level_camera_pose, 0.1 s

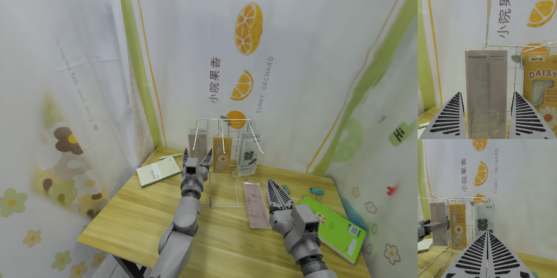R 218 472 399, -11 0 99, 99 0 11, 0. L -45 492 599, 6 0 100, 100 -2 -6, 105. Base. Camera 673, 0 58 82, 100 0 0
R554618350489500599599500511000 L489623400506500600600498494105 B500500500

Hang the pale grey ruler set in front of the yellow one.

L489623401507500600600498493106
